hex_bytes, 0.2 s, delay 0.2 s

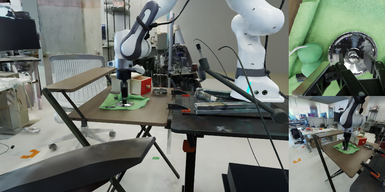R -103 332 1101, 0 100 0, 11 0 -99, 43. Camera 355, 0 27 96, 100 0 0

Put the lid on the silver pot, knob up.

8038037FC800800800F56
